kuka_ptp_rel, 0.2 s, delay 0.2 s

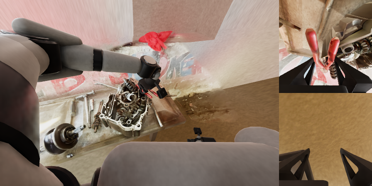R joints 35 21 14 -109 5 56 -2, 290 -358 -269, 24 -20 -95, -14 -98 17, 89. L joints -78 30 -84 -108 -26 27 -78, 477 25 115, 22 21 -95, -67 74 0, 54. Torso joints 291. Base. Camera 65 60 516, 69 0 -72, 0 -100 0

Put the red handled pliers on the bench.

L: PTP_REL {A1 -0.38, A2 0.12, A3 -0.20, A4 -0.25, A5 0.43, A6 0.01, A7 0.07}
L: GRIP(12.9)
